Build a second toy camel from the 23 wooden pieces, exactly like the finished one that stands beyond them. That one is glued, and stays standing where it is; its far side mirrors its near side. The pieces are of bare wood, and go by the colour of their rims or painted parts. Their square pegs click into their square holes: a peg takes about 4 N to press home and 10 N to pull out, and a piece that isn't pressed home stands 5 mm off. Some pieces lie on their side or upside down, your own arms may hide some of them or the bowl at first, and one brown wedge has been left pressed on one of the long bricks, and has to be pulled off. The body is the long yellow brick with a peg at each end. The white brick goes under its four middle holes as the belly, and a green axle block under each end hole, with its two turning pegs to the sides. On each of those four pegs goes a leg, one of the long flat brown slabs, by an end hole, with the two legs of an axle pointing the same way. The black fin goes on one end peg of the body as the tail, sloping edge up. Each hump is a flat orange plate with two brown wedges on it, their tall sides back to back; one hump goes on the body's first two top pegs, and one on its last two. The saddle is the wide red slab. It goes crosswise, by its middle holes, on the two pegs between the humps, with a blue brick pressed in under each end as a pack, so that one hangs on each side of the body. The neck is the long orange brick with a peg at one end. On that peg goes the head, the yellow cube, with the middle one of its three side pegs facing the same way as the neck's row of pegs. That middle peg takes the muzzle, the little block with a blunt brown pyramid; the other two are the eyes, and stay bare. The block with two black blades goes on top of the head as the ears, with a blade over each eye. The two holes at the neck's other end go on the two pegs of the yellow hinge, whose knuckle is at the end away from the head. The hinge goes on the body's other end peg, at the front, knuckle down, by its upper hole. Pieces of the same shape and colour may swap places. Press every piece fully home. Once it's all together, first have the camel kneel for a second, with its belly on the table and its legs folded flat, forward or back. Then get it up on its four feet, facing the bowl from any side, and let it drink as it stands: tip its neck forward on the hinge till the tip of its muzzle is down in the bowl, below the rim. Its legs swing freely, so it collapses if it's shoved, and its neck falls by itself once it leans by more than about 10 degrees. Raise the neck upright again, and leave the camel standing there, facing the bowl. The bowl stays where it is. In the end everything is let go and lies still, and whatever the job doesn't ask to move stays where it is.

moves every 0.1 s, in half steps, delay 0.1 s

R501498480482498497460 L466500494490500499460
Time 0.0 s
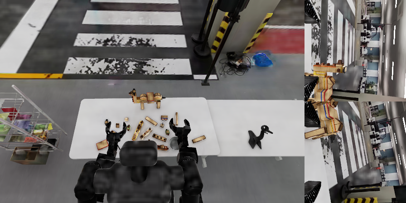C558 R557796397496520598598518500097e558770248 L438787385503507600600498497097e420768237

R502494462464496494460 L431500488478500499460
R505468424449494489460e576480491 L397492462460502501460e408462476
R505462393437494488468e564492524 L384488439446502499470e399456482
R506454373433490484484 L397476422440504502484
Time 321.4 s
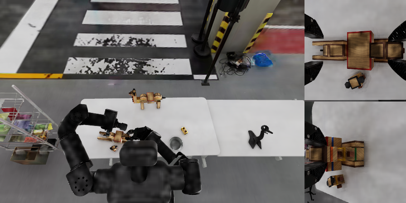C558 R452832368429569511485500401031e549772296 L416823374476597503485499401046e398694335

hold
R500502498500500502490
R502504498
R504506498
R502506500
R500504500
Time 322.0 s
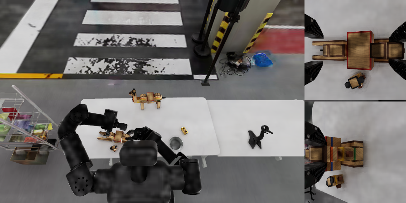C558 R452833368428569511485501401031e549772296 L416823374476597503485499401046e398694335

R498504498
R498504500
R500506498
R500506498
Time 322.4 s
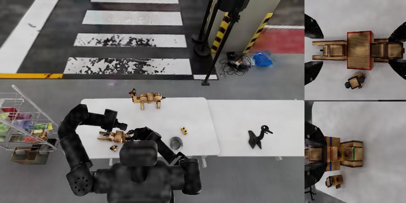C558 R452833368428569511485501401031e549772296 L416823374476597503485499401046e398694335

R500506500
R500504498
hold
hold
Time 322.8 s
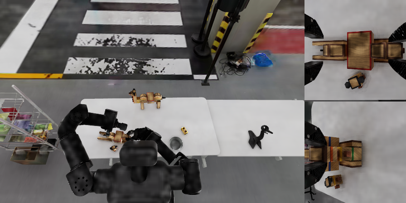C558 R452834368428569511485500401031e549772296 L416823374476597503485499401046e398694335

hold
R500504500
R500508500
R502510498
R502510498
R504514496
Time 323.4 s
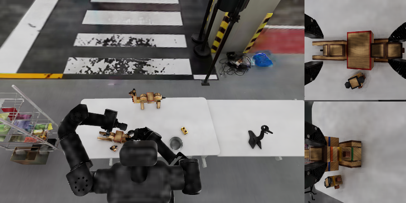C558 R452835368428568511485501401031e549772296 L416823374476597503485499401046e398694335

R506516494
R506518494496500498490
R508520494
R508520494
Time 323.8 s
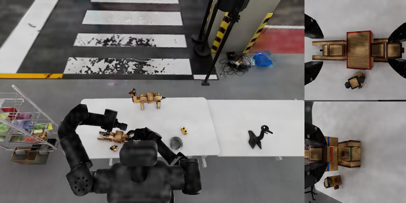C558 R452835368427568511485501401031e549772296 L416823374476597503485499401046e398694335

R509520491
R509520491
R509518491
R506512496
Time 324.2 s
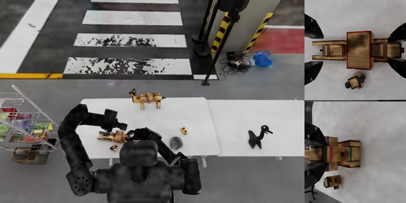C558 R451836368427567511486500401031e549772296 L416823374476597503485499401046e398694335

R504504498498500498490
R502502498
R500500500
hold
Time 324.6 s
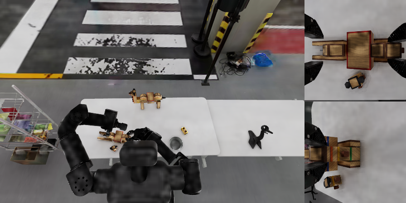C558 R451836368427568511485500401031e548772296 L416823374476597503485499401046e398694335

hold
hold
hold
R500502498500500500526 L501488488503492482520
R500502498502500500526 L500478476504486466520
